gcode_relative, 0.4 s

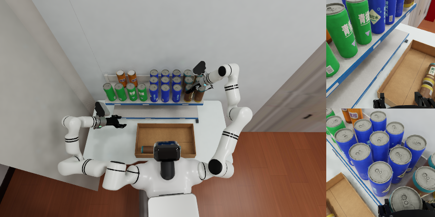R 503 -176 453, 34 36 -87, 73 -68 0, 57. L 347 270 347, 36 -57 -74, -85 -53 0, 61. Camera -150 29 1319, 51 -2 -86, -5 -100 0

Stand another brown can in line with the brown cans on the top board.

T1 G91 G1 X6.1 Y-0.7 Z-4.6 A0.0 B0.0 C0.0 S15.0
T2 G91 G1 X0.0 Y0.0 Z0.0 A0.0 B0.0 C0.0 S62.0
